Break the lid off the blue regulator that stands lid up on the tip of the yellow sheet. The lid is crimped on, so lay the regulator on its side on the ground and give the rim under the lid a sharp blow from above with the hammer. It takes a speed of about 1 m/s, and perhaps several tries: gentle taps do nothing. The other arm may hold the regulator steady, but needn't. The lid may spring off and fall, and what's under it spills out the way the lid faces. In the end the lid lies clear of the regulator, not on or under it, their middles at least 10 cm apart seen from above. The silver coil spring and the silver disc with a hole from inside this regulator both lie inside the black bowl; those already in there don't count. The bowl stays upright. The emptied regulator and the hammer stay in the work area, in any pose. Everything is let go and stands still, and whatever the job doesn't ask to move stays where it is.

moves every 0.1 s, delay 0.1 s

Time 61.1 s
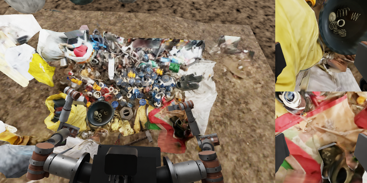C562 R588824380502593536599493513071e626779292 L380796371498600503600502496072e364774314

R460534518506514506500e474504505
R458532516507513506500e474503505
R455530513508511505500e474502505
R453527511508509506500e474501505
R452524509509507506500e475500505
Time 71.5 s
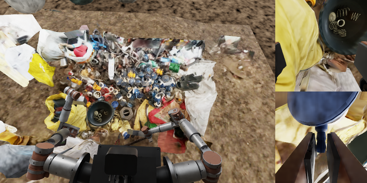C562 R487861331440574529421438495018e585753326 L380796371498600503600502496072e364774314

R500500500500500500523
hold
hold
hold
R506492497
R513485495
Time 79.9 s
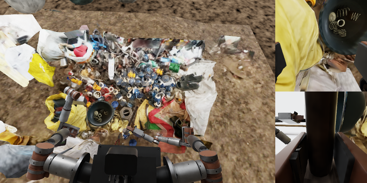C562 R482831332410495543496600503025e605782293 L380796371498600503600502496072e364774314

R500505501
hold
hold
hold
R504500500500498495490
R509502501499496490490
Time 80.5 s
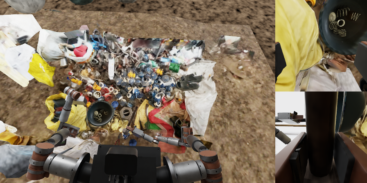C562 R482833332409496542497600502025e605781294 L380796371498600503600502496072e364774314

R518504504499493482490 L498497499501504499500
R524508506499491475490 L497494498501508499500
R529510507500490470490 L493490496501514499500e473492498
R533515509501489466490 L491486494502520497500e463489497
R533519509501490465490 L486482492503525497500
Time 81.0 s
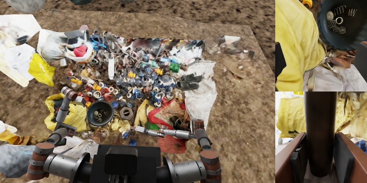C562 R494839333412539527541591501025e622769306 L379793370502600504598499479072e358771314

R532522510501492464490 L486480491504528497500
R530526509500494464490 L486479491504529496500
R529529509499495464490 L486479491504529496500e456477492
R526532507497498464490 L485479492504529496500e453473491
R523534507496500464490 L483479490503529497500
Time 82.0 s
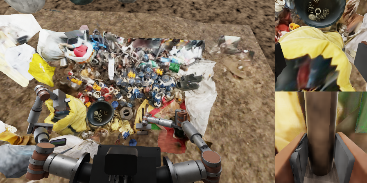C562 R521872339500600506600500496025e588760320 L366771361524597503523497403072e323751308

R500512499 L491486495502517498500
R500505499500501500524 L494491497502512499500e484482494
R501502498500501500524 L496494498501507499500e484484493
R500500499500499500515 L496498497
hold
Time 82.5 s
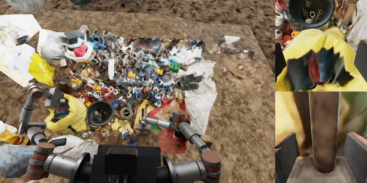C562 R521875339501600506600499496048e584762318 L362765359527596500499500400072e316744306

hold
hold
R501490500
R501480499
R498463497500502501460
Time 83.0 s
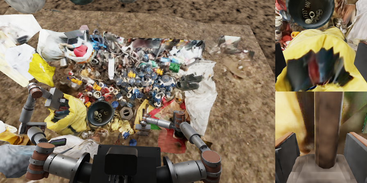C562 R520873338501600505600499497048e585761319 L362765359527596500499500400072e316744306

R496451495499504501460
R484462486497518502472
R472476476495532503489
R467489470493536504500
R464495469493536504500
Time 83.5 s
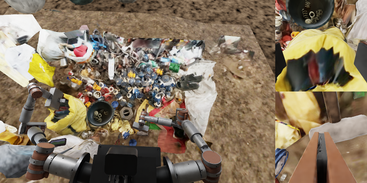C562 R512855330498600500592502462000e586759322 L362765359527596500499500400072e316744306

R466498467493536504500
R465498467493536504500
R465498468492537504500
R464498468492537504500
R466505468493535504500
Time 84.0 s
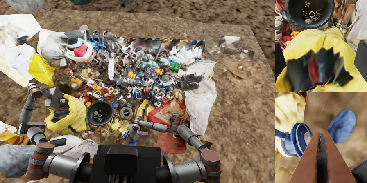C562 R493854315488599493544499410000e577767311 L362765359527596500499500400072e316744306

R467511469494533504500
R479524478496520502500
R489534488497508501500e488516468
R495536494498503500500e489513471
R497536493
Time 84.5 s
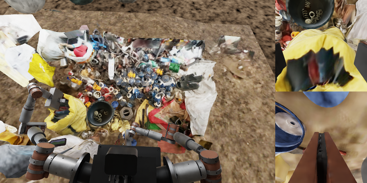C562 R480865305480598492506493400000e570776297 L362766359527596500499500400072e316744306

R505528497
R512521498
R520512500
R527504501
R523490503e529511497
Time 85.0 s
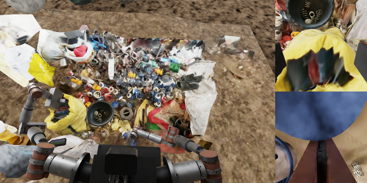C562 R484875304479597492506493400000e571779292 L362766359527596500499500400072e316744306

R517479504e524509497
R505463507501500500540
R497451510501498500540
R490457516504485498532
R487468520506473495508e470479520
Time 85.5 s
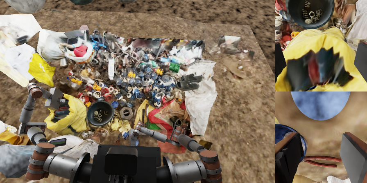C562 R490859307481598492511494401043e578779295 L362766359527596500499500400072e316744306

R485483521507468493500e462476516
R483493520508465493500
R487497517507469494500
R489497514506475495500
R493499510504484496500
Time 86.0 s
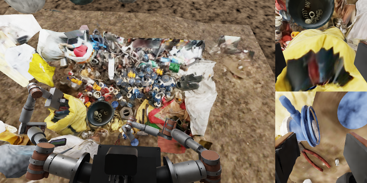C562 R484853317497600497563499423048e562767304 L362766359527596500499500400072e316744306

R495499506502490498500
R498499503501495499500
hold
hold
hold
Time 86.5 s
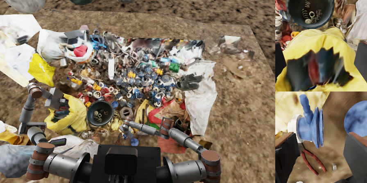C562 R483853319500600499573499432048e557764305 L362766359527596500499500400072e316744306

hold
R499505499500497500500
R497508499500495500500
R498516499
R499524499
R501520498
R501513498
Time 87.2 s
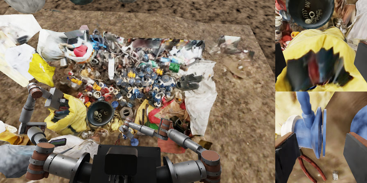C562 R482861320501600500576499435048e554764302 L362766359527596500499500400072e316744306

R504506496
R508501493
R511500491
R514501490
R514501490
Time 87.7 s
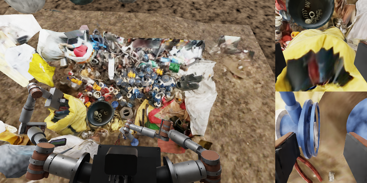C562 R484862316500600500576500435048e557767301 L362766359527596500499500400072e316744306

R514501491
R511501493e513510496
R507501495e509508495
R503501497
hold
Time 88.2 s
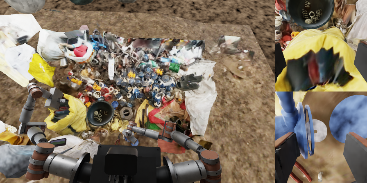C562 R489862312500600500576500435048e564771301 L362766359527596500499500400072e316744306

R501484500
R501467500
R519467512500493500500
R538473524500486500500
R552484532501484500500
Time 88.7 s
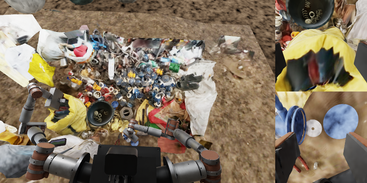C562 R494851313500600499581499441048e572770306 L362766359527596500499500400072e316744306

R557491534501483500500
R560495535501482500500
R559494535501482500500
R559493535500482499500
R559493535500482499500
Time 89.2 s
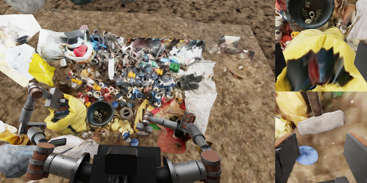C562 R525846329500600499596500473048e600764317 L362766359527596500499500400072e316744306

R550494530501486500500e544486506
R542495524501488500500e536489502
R528497515500492500500
R518498510500496499500
R508499505
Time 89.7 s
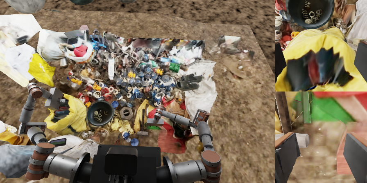C562 R546844341501600499600499495048e619758320 L362766359527596500499500400072e316744306

R502500502
hold
hold
L499501500e498499498
L497502498e492493493
L493504494499501500500e483485486
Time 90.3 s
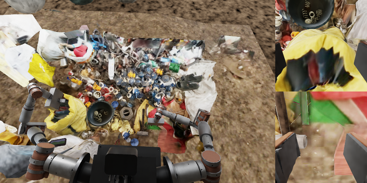C562 R547843341501600500600499497048e620757320 L362766359528596500498500400072e315742305

L489506491498502500500e477476480
L488506489498503500500e473466477
L488506487497504501500e472456477
L490506487496504501500e474446480
L494505488496504501500e479437485
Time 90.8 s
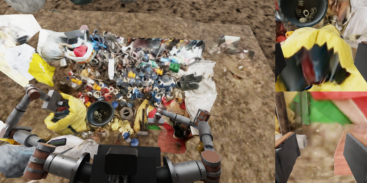C562 R547843341501600500600499497048e620757320 L357768354529596495492497400072e303726296

L499506490496504501500e487430493
L505508492496505501500e497426504
L511511494496505502500e508426516
L518515497496506502500e520430529
L524519500496506501500e531436538
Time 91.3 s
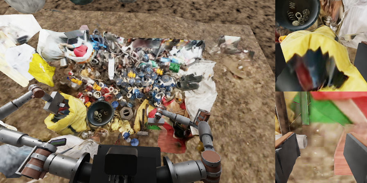C562 R547843341501600500600499497048e620757320 L361772351528595487484492402072e301691297

L529526499495506502500e541448547
L532532498496506502500e547461551
L534536496497506502500e551474551
L533538494497506502500e552486549
L532539491497505501500e551495545
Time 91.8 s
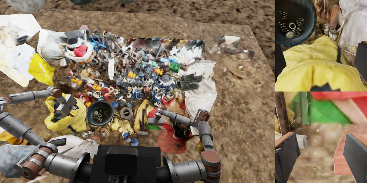C562 R547843341501600500600499497048e620757320 L378787350525595480474486404072e323668319

L529536490498505501500e546502538
L523531489499504501500e539506529
L517523491499503501500e529506521
L509514494e517505512
L504506498e507503505
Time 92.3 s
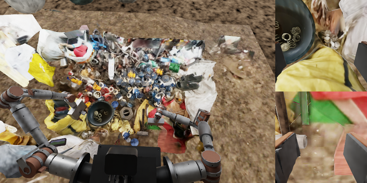C562 R547843341501600500600499497048e620757320 L391802346522594476468484407072e343669335

L501502499
hold
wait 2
L509504498501501500500
L517508495501502501500
L529514489502505502493
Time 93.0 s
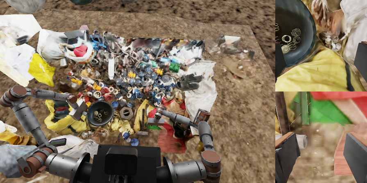C562 R547843341501600500600499497048e620757320 L394804346522595477467485407072e349669337

L540519486503506502493
L548524482504507503500
L554527480504508503500
L555528478504508504500
L556528479505508504500e605514498
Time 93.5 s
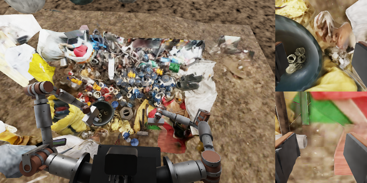C562 R547843341501600500600499497048e620757320 L418816338516597482458491410067e383671345

L556528479504509504500
L556528478504509504500
L557528479505508503500
L556528479505508503500
L557528479505508503500
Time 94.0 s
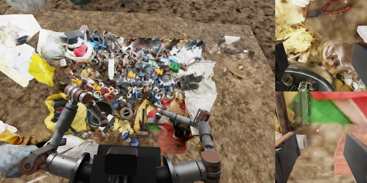C562 R547843341501600500600499497048e620757320 L448830327508599490447496416067e430681335

L557528479505508503500
L557528479504508503500
L557528480505509503500
L556535481506508502500e493560507
L549538480503506500500e492567503
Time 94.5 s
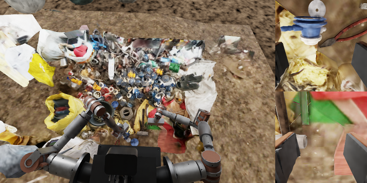C562 R547843341501600500600499497048e620757320 L477844318501600499436500423067e448699324

L524540487
L510541491
L501531496
L500520496e485531502
L500509498e485520505
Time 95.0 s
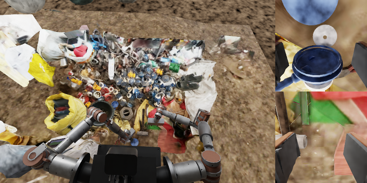C562 R547843341501600500600499497048e620757320 L486863314501600501433501426066e445724323

L500503498
hold
hold
hold
L501506497499504499500
L501511495498507497500
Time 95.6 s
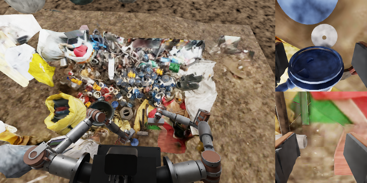C562 R547843341501600500600499497048e620757320 L486865314501600501432501426066e442729324

L500517495497505497500e482527502
L499521498498504499500e479534500
L499522496
L498520497
L498514499
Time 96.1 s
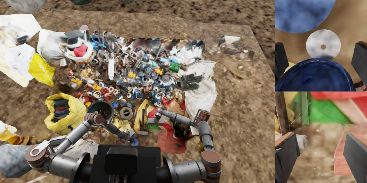C562 R547843341501600500600499497048e620757320 L486874313503600498427501432066e436740323

L499509499e488517498
L500504499e489512500
L500501498
hold
hold
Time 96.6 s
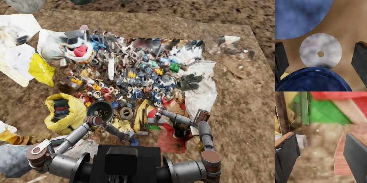C562 R547843341501600500600499497048e620757320 L485877312503600497427500432066e433746322

hold
L499501501
L499502501
L499502501
L499502500e490509501
Le488511500
L500503498
L500503499
L500502500
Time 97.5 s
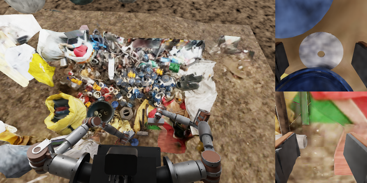C562 R547843341501600500600499497048e620757320 L485878312503600497427501432066e430749322

L500502500e493508498
L500500500
L500500500
hold
hold
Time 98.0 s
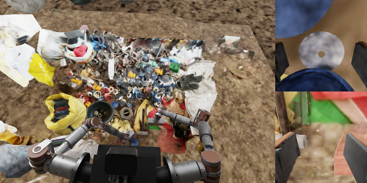C562 R547843341501600500600499497048e620757320 L485878312503600497427500432066e428751321

L500500500500500500495
L500500500500500500495
L500500500500500500494
L500500500500500500494
L500499500500500500494
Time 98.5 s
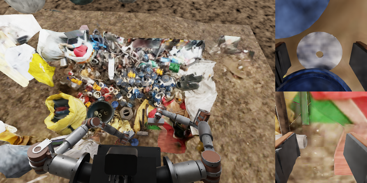C562 R547843341501600500600499497048e620757320 L485878312503600497427500432061e428751321

L503499500500500499494
L500500499500500500494
L500500499500500500494
L500500500500500500494
L500500500500500500494
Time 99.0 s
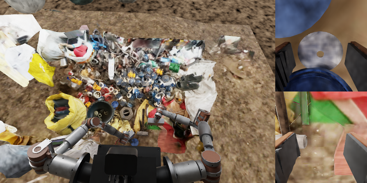C562 R547843341501600500600499497048e620757320 L485878312503600497427500432051e428751321

L500500500500500500494
L500500500500500500494
L500500500500500500494
L500500500500500500494
L500500500500500500494
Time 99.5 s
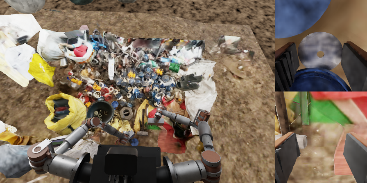C562 R547843341501600500600499497048e620757320 L485878312503600497427500432043e428751321

L500500500500500500494
L500500500500500500494
L500500500500500500494
L500500500500500500494
L500500500500500500494
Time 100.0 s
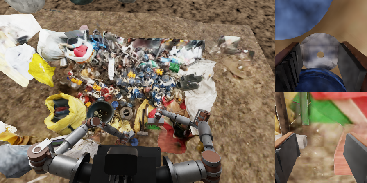C562 R547843341501600500600499497048e620757320 L485878312503600497427500432035e428751322

L500500500500500500494
L500500500500500500494
L500500501500500500494
L500500500500500500494
L500500500500500500494
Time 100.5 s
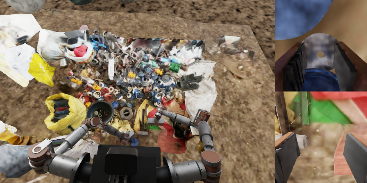C562 R547843341501600500600499497048e620757320 L485878312503600497427500432027e428751322

L500500500500500500494
L500500500500500500494
L500500501500500500494
L500500500500500500494
L500500500500500500494
